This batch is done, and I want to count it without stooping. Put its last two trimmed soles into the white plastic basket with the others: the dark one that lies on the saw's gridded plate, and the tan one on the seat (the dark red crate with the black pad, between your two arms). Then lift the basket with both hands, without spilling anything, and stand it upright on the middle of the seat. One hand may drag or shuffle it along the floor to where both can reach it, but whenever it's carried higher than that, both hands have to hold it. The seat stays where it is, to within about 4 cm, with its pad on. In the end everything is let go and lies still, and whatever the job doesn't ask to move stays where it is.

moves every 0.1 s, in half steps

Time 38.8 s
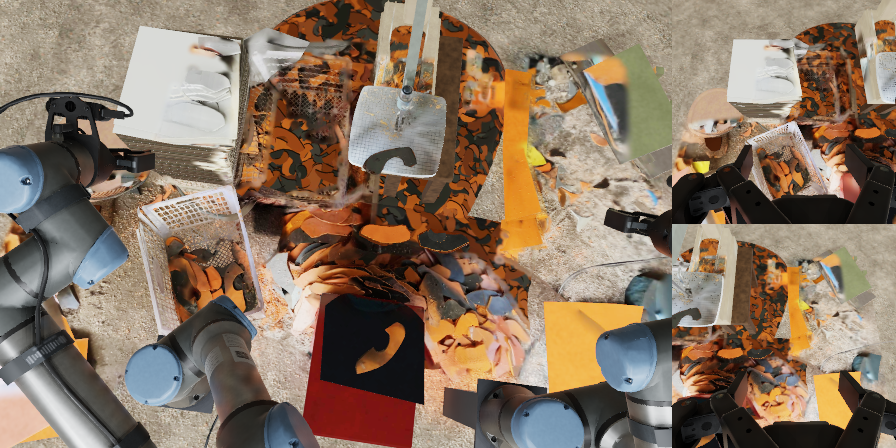C574 R628713316507588546599499488087 L406709342504586550599502489087

L516520491498502501500
L535540481496504501500
L549554474496506501500
L547554474496506501500
L566576464493508503500
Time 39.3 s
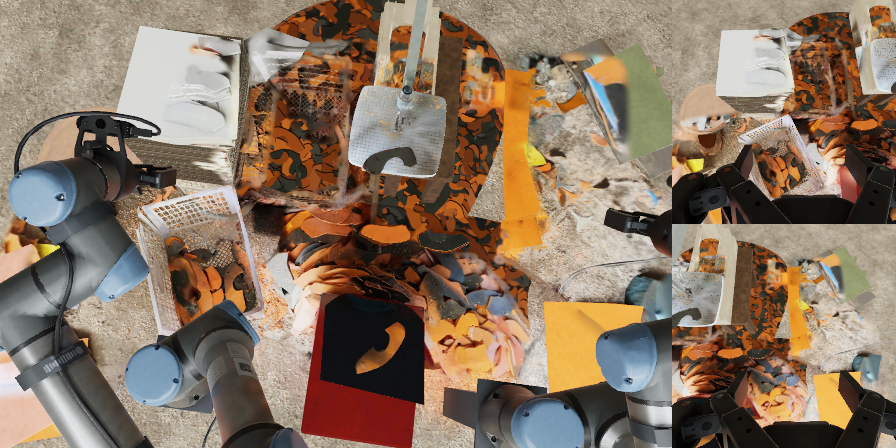C574 R628713316507588546599499488087 L413717338505588548599503486087

L585598454491510504500
L603616446488512506500
L603618444488512506500
L604620442487512503500
L603620444489512504500
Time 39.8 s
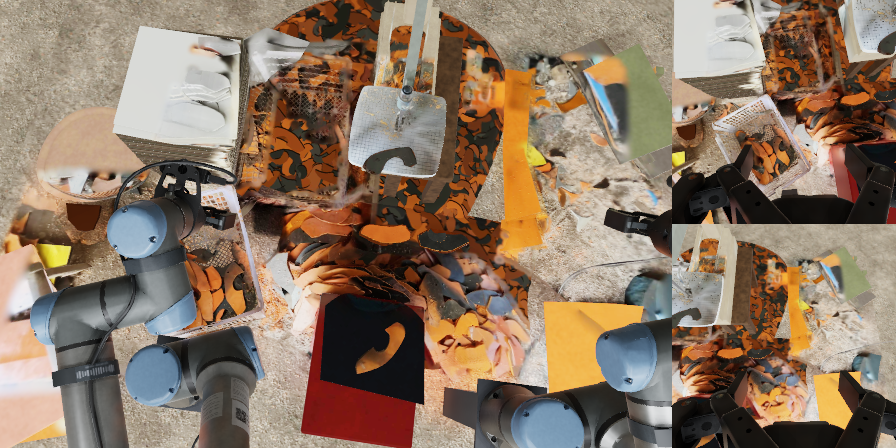C574 R628713316507588546599499488087 L436745325506592539597504476087

L603618444489512504500
L605620444488512506500
L604620442487512503500
L603620444487512503500
L603622444487512503500
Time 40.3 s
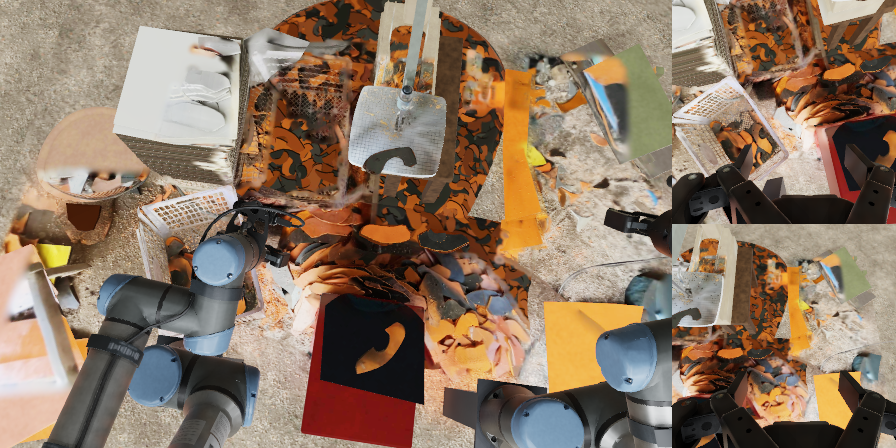C574 R628713316507588546599499488087 L458770314506595531594504467087

L604622442488512506500
L604622442488512506500
L602620441488512506500
L601622443487512505500
L602622441487512503500
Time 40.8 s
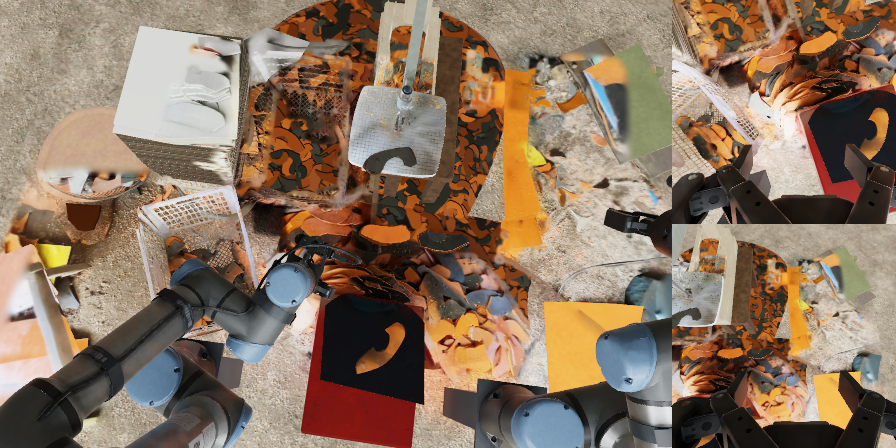C574 R628713316507588546599499488087 L482797301505598521591505458087

L604620442489512504495
L605618444489512504495
L605620444488512506495
L603620444487512505500
L604620442489512504500
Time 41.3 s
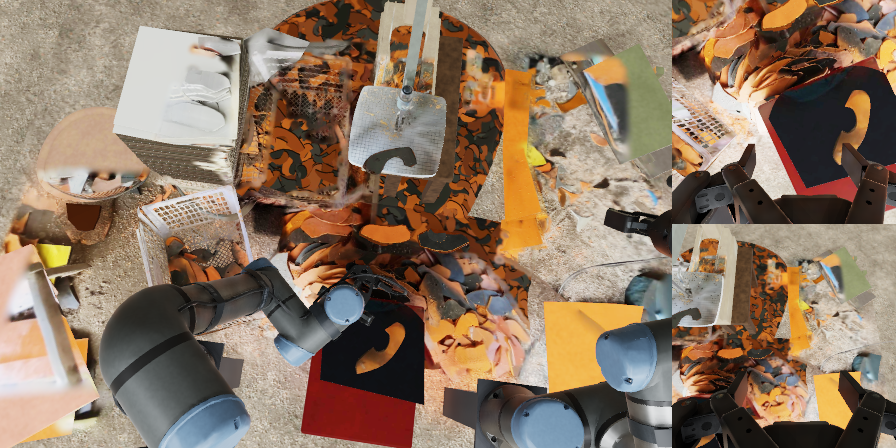C574 R628713316507588546599499488087 L508828287503599510585503448082

L604620442489512504500
L599620445489510504500
L594618448489510504500
L583614453491508502500
L575612458493506503500
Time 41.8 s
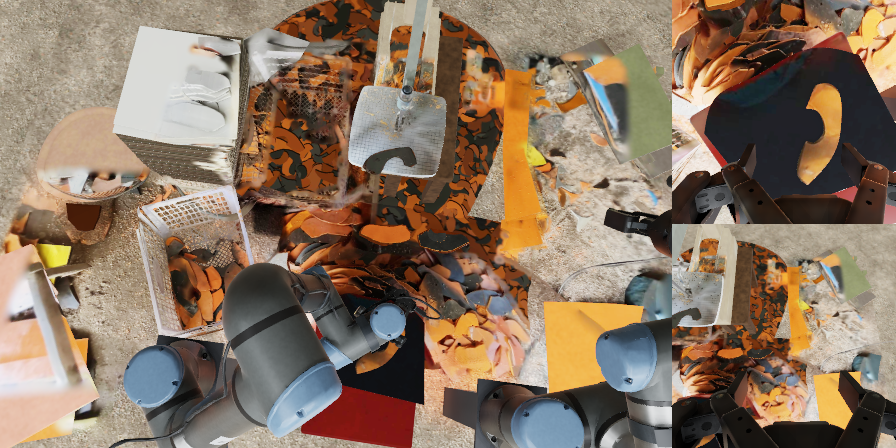C574 R628713316507588546599499488087 L529854275501600502581501442082

L561604465496504501500
L552598471
L534572479498502501500
L524550485
L510522492
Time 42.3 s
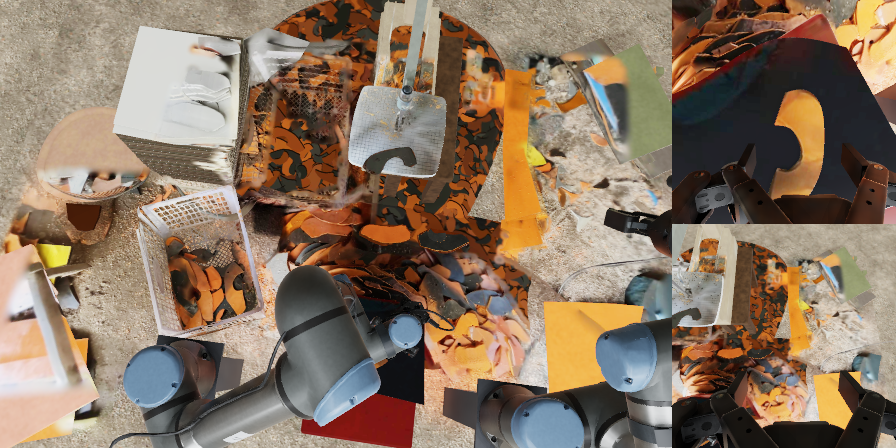C574 R628713316507588546599499488087 L538872270500600500580500440082

L505510497
hold
hold
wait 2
L502508500500502500489
L503514503500502500489
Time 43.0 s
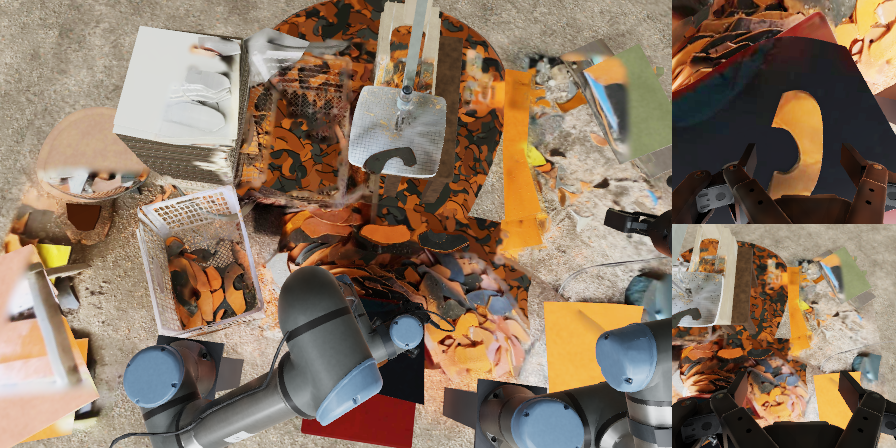C574 R628713316507588546599499488087 L539873270499600500580500440076

L506528508500504498490
L510536511
L508536510
L506524508500502500500
L503512505
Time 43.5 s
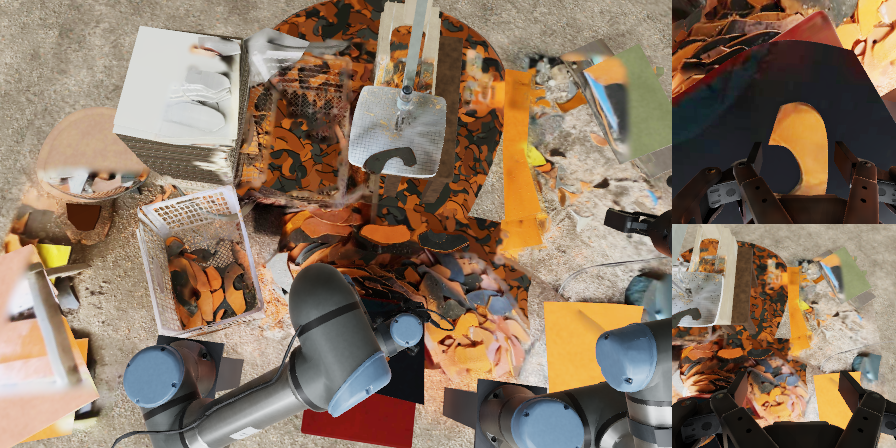C574 R628713316507588546599499488087 L541879272500600500579500438071

L501504502
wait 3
L500502500
L500504500
L500504500
L500504500
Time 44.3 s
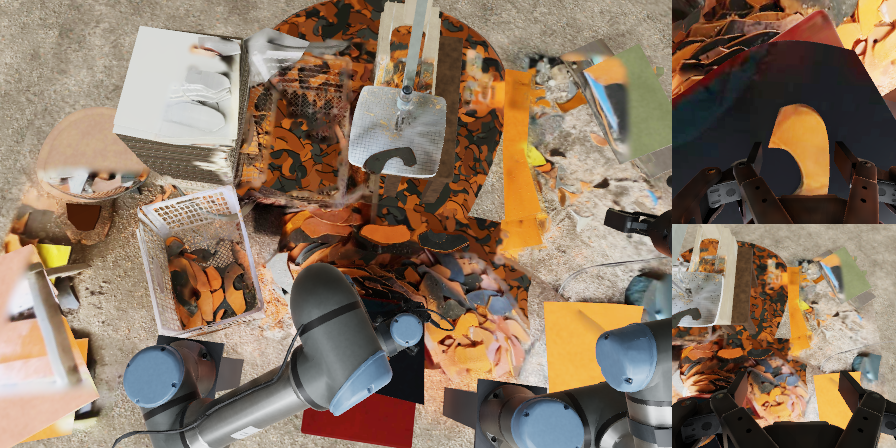C574 R628713316507588546599499488087 L541880272500600500578500438071

L502504500
L502506500
L502506500
L500506500
L500504500
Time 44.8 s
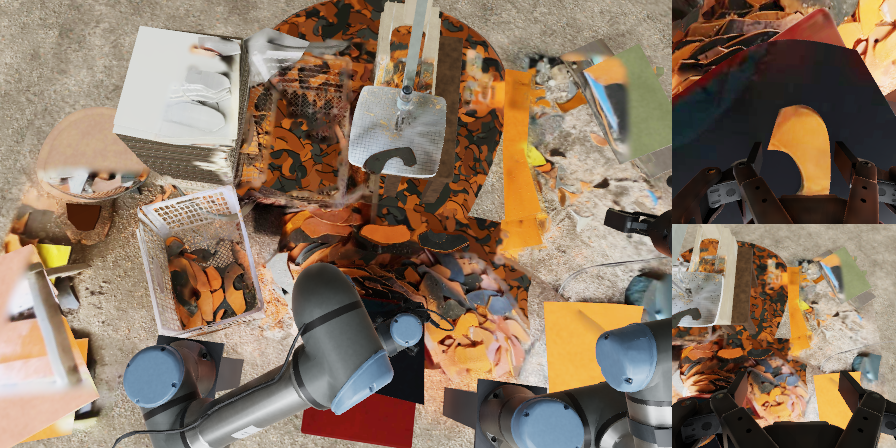C574 R628713316507588546599499488087 L541881272500600500578500438071

L500504500
L500504500
L500506500
L500506500
L500500500
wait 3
L498496500
L498492501
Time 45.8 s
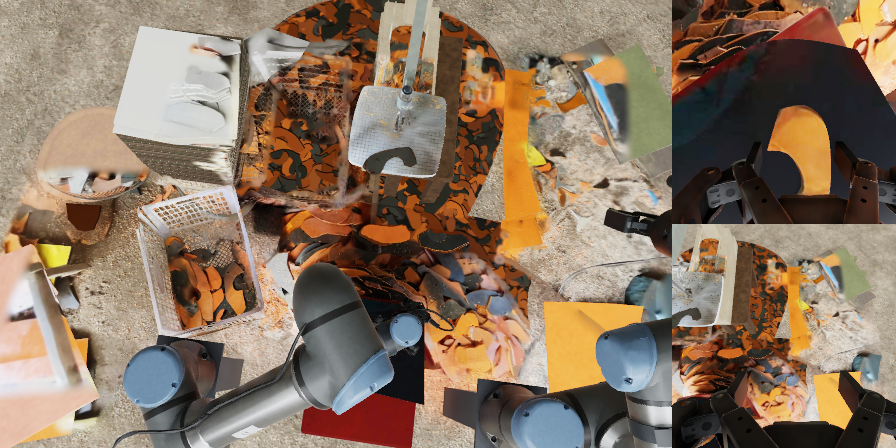C574 R628713316507588546599499488087 L540881272500600500578500438072

L498492501
L501494502
hold
hold
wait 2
L502498500500500500476
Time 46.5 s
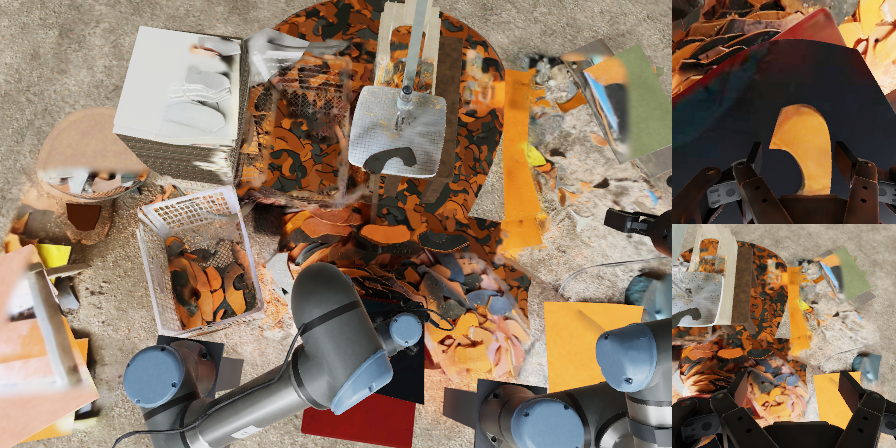C574 R628713316507588546599499488087 L540881272500600500578500438071

L500500500500500500476
L500500500500500500477
L500500500500500500486
L500500498500500500486
L500500498500500500486
L500488500
L500474500
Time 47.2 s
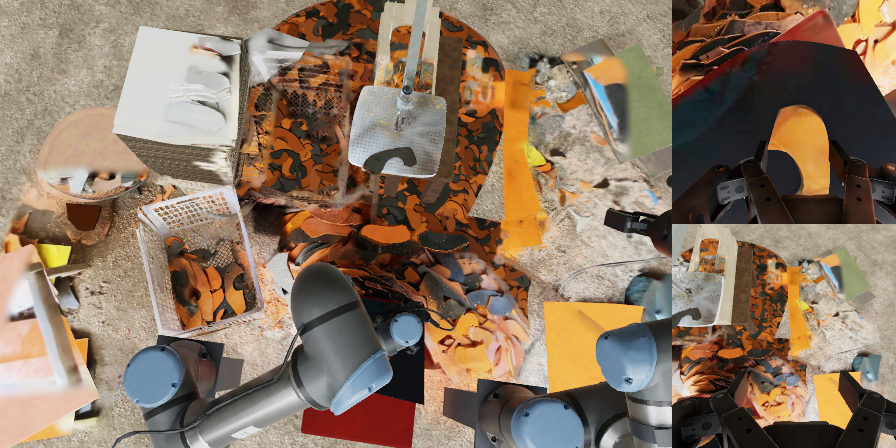C574 R628713316507588546599499488087 L540880272500600500578500438061

L491440504
L486414507500498500490
L440418535500488500490
L400440559500478500490
L365462578500472500490
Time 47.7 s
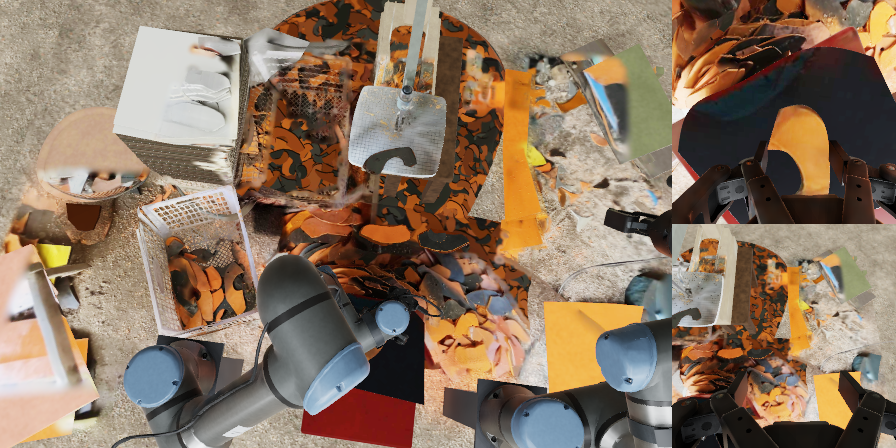C574 R628713316507588546599499488087 L528865279500600500584500445061

L365466579500472500490
L361474579500472500490
L359476578500470500490
L356480573500470500490
L354482573500468500490
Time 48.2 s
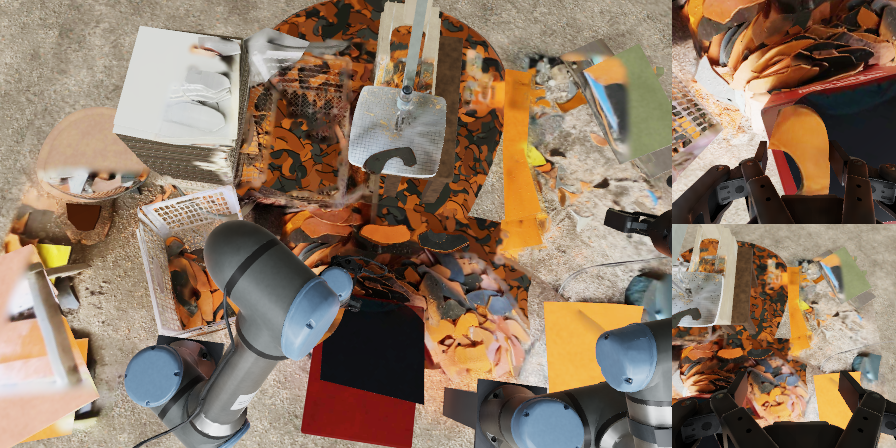C574 R628713316507588546599499488087 L496859297500600500594500466061

L351490566500468500490
L350492564500466500490
L347498559498466500490
L348500555498464500490
L346502553498464500490
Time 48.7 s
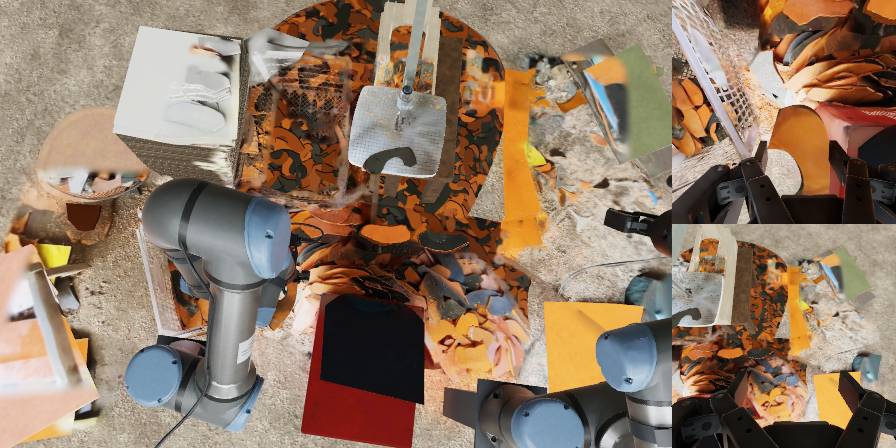C574 R628713316507588546599499488087 L464857310500600500599500490061

L346502553500464500490
L346502555500466500490
L348502555500466500490
L348502555498464500490
L346502553498464500490
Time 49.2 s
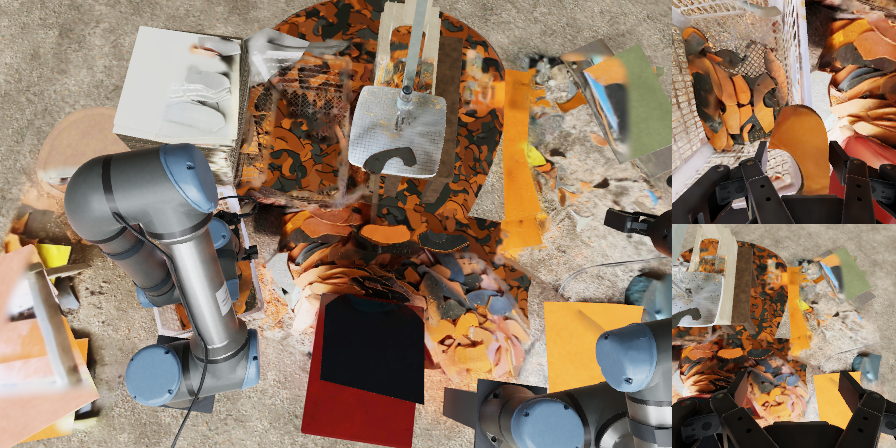C574 R628713316507588546599499488087 L426858324501600500598500521061

L348512555498464500490
L352524554500466500490
L384570541500474500490
L414606527500480500490
L458640511498490500490
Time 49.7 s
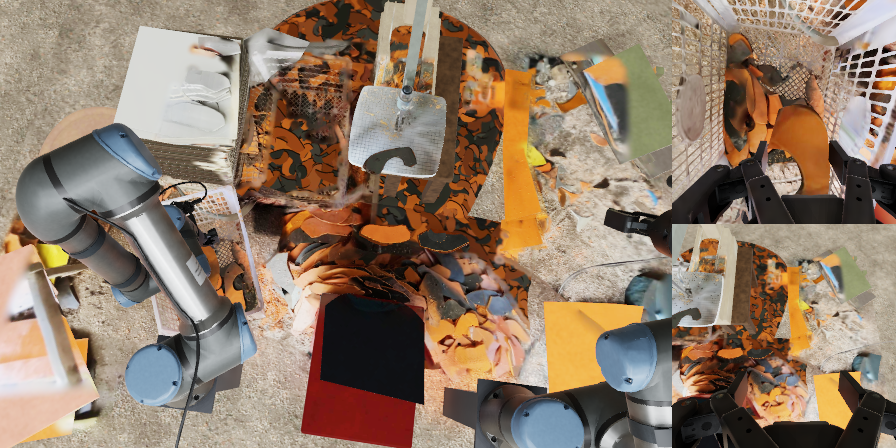C574 R628713316507588546599499488087 L399871334501600500591500541061

L481644504
L501650496
L501650496
L501650496
L501648494
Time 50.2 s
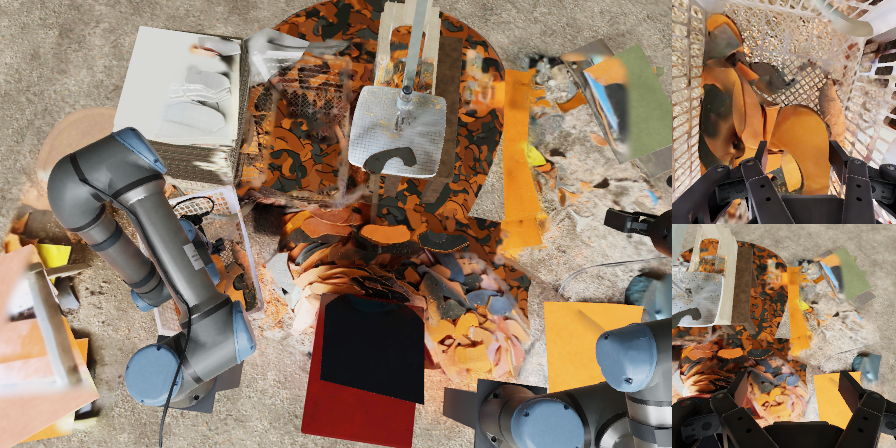C574 R628713316507588546599499488087 L397905334501600499591500542061

L501636494
L501624494
L501598496
L501580496
L501554496
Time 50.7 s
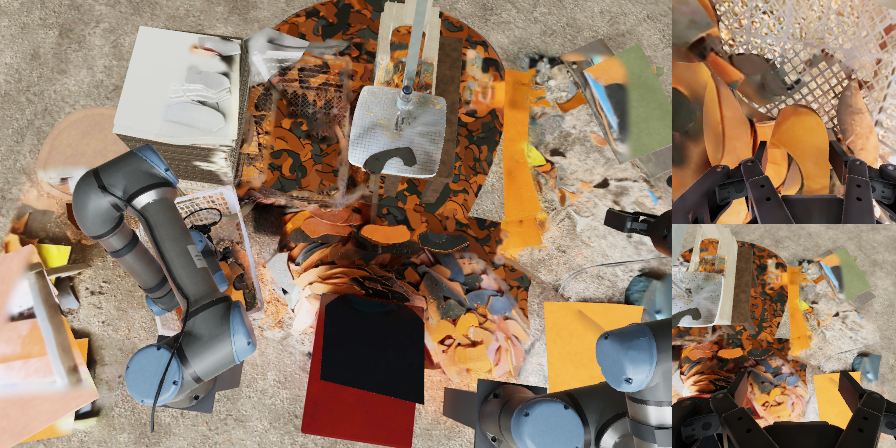C574 R628713316507588546599499488087 L397929334501600499591500542061

L500544498
L500524498500500500515
L501512496500500500516
L501502496500500500516
L501502496500500500507
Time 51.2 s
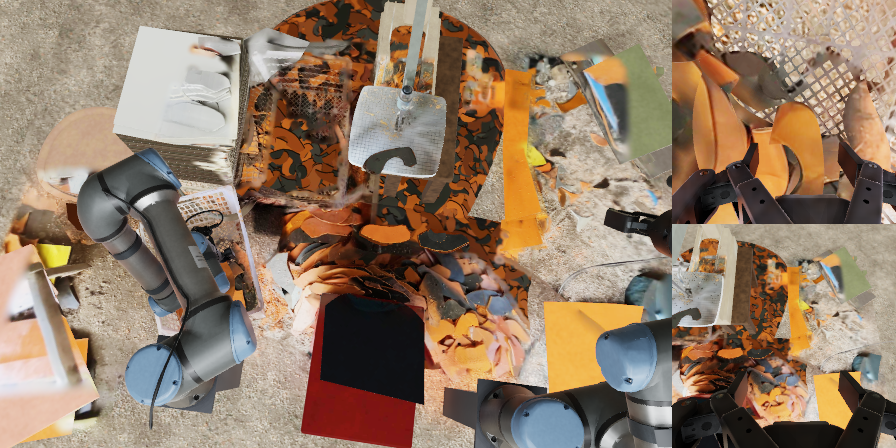C574 R628713316507588546599499488087 L397933334501600500591500542077

L503502497
L503502497
hold
hold
L500486498
L500470498
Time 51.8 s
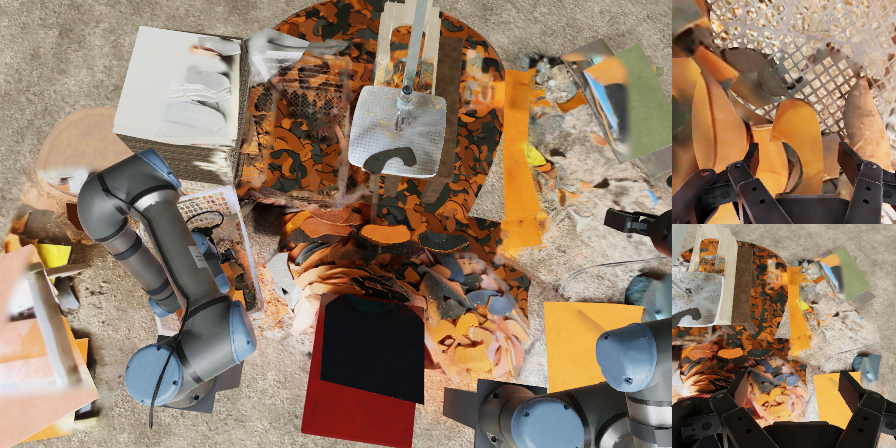C574 R628713316507588546599499488087 L398932333501600499591500542077

L500432502
L497406505
L496370507
L499352506
L498336508
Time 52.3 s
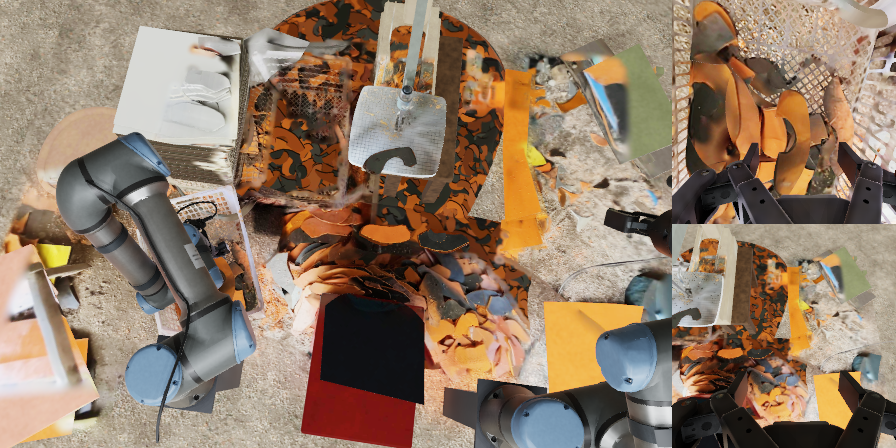C574 R628713316507588546599499488087 L398906333501600499591500542077

L499336506
L499336506
L499336506
L516340512500494500500
L531340515500488502500
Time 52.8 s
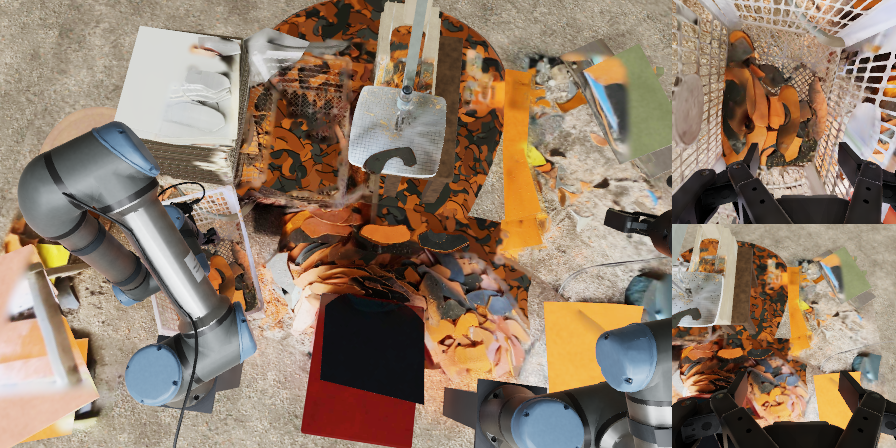C574 R628713316507588546599499488087 L399869334501600499590500544077

L570360525500476502505
L596374530501468502505
L627402538502458500500
L636414542502454500500
L646426544500450500500
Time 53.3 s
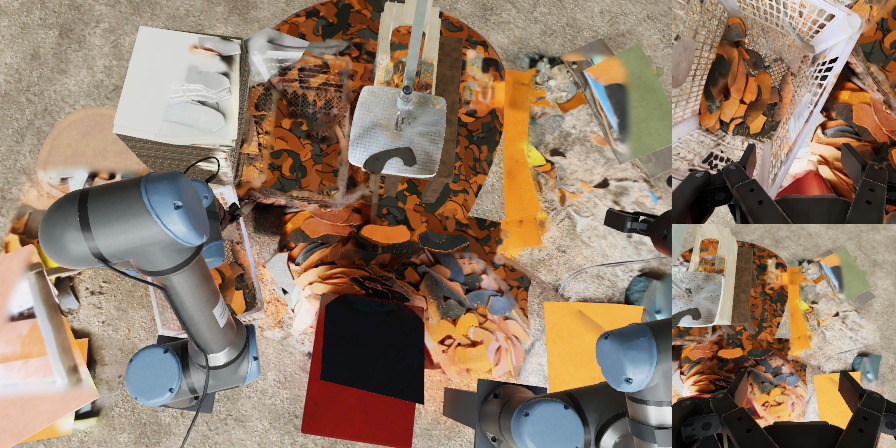C574 R628713316507588546599499488087 L424844341500600499573500569082

L646424544500450500500
L646424544502450500500
L646424544502452500500
L646424542501452502500
L646424542500450502500
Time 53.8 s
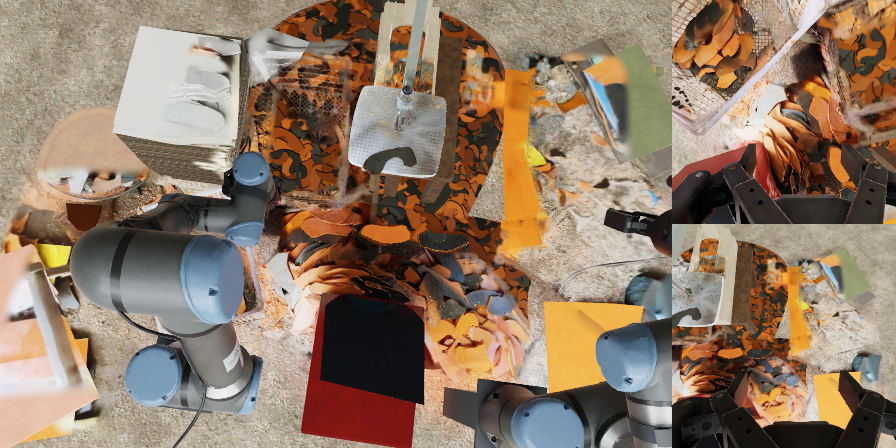C574 R628713316507588546599499488087 L454829350500600499544501590082

L644424542502450500500
L644424542502450500500
L646424542502452500500
L646424542500452500500
L644430542500452500500
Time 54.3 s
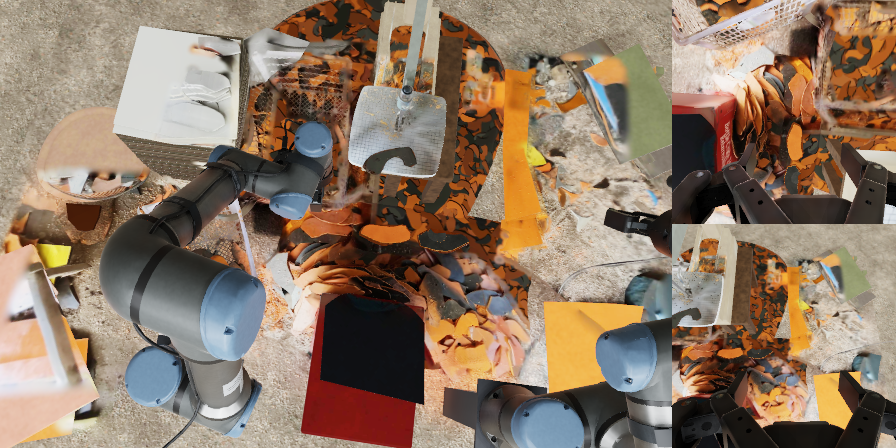C574 R628713316507588546599499488087 L488812360500600500506500600082

L644434542500452500500
L634462552500460500500
L622486557500468500500
L597520561500480500500
L583534558500488500500
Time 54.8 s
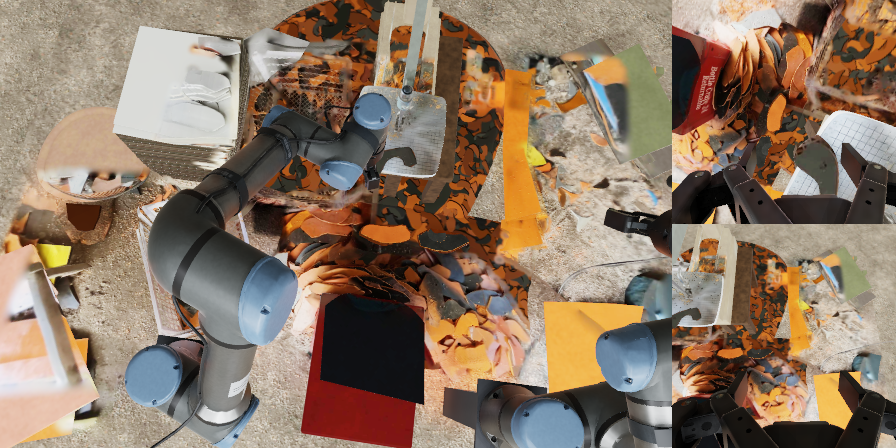C574 R628713316507588546599499488087 L518806373500600499476500597082

L553536545
L538524531500496500500
L516510512
L509504504
hold
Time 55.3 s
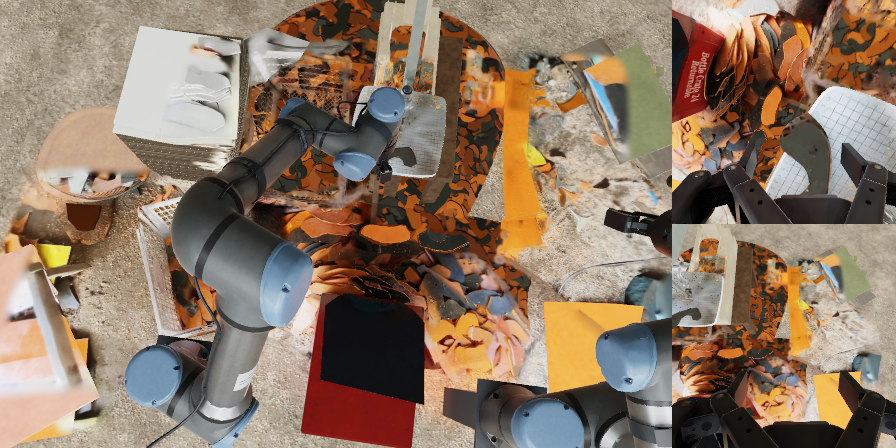C574 R628713316507588546599499488087 L524810378500600499473501596082

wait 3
L501504504500500500490
L501510506500500500490
L500524510500500500491
L496532516
L496528516
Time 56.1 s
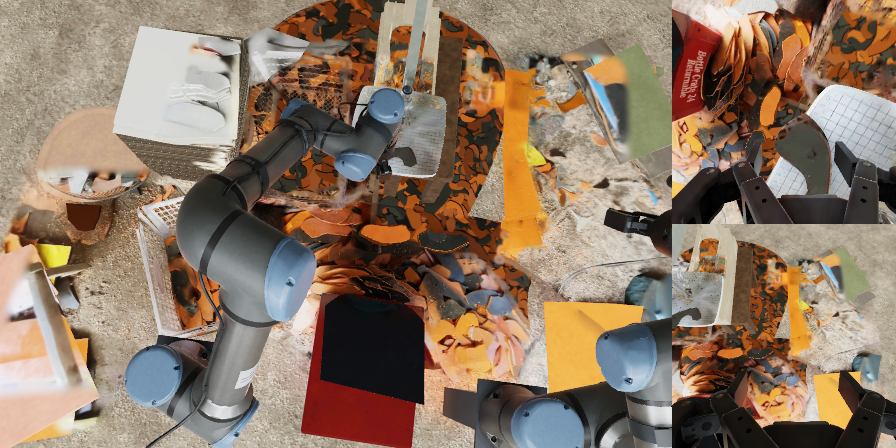C574 R628713316507588546599499488087 L525814380500600499474501596072

L497520512502498500500
L499508506
L497506503
L498502500
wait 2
L498502500
L500504500
L500504500
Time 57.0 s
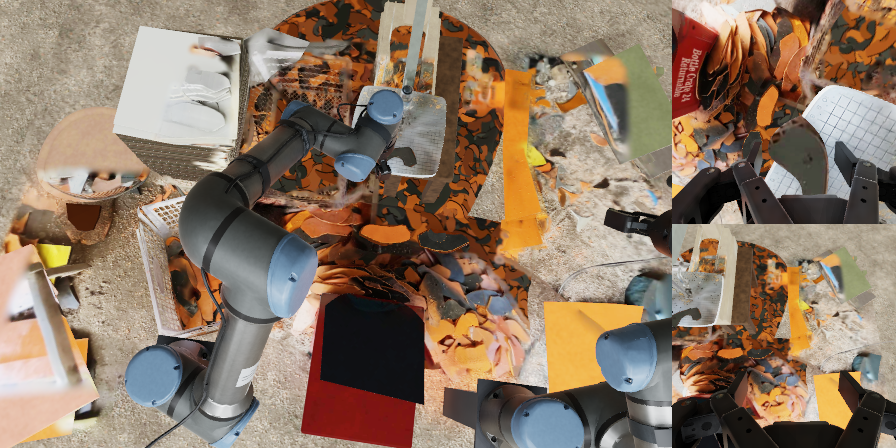C574 R628713316507588546599499488087 L524816381500600500473500596072

L500506500
L500504500
L500506500
L500504500
L500506500
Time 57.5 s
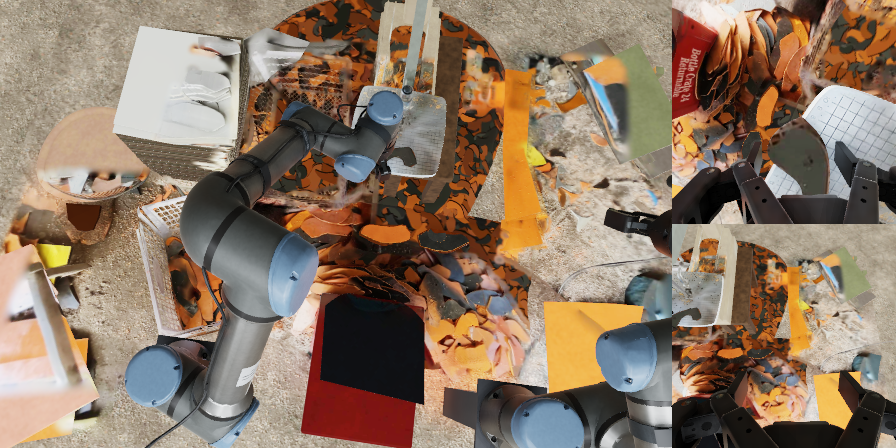C574 R628713316507588546599499488087 L525817381500600500473500596072

L500504500
L500506500
L500500500
hold
hold
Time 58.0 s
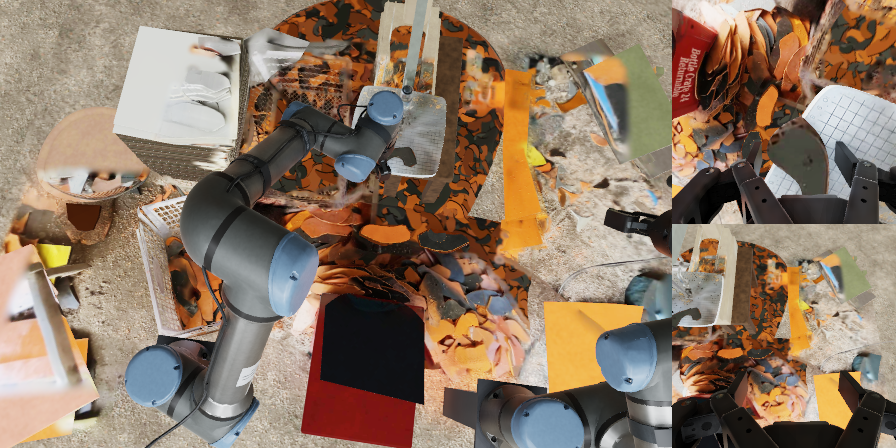C574 R628713316507588546599499488087 L525817381500600500473500596072

hold
L500498500
L500494500
L500494500
L500494500
L502496500
L502496500
L502496500
L502496500
L502496500
L500496500
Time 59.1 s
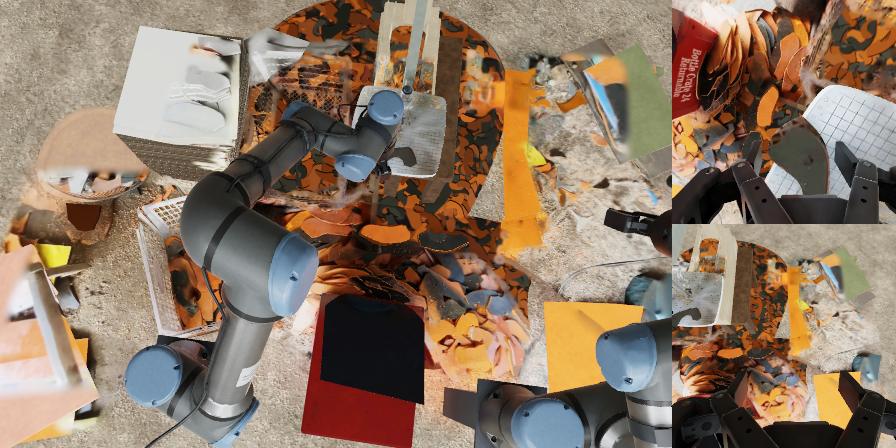C574 R628713316507588546599499488087 L525817381500600500473500596072

hold
L500498500
hold
hold
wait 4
L500500500500500500475
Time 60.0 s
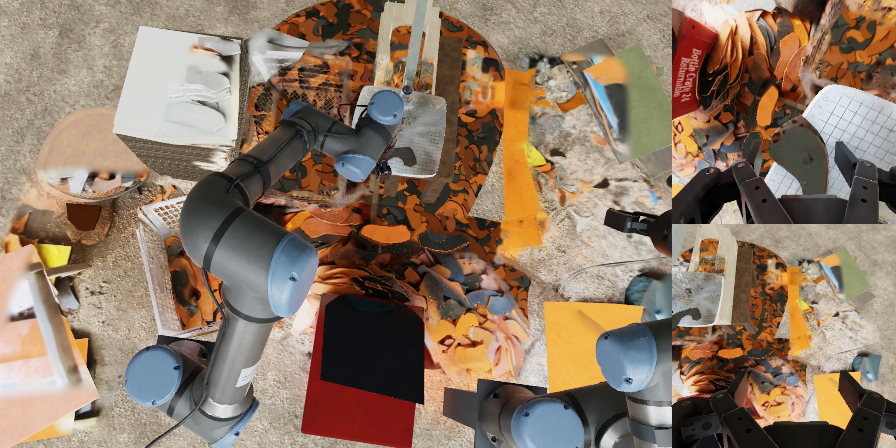C574 R628713316507588546599499488087 L525817381500600500473500596071

L500500500500500500475
L500500500500500500477
L500500500500500500487
L500500500500500500487
L500500500500500500487
L499486494
L498474489
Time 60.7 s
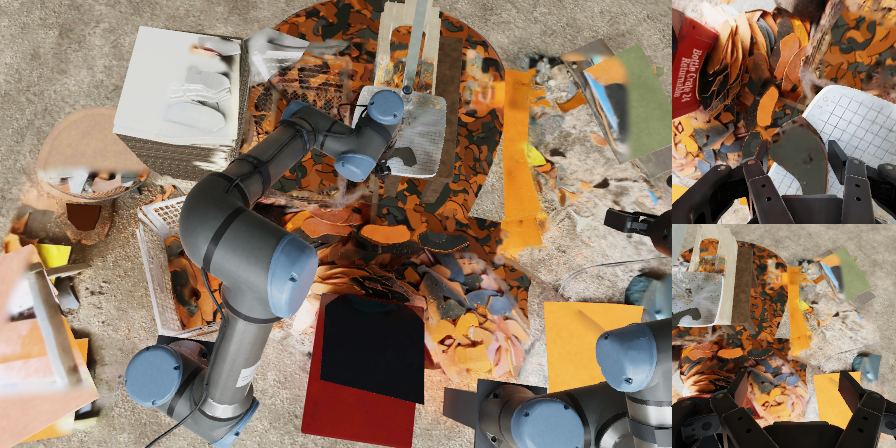C574 R628713316507588546599499488087 L525816380500600500473500596060

L471458475500492500490
L445454465500484500490
L395466455500468498490
L367484455500456498490
L345510450500448498490
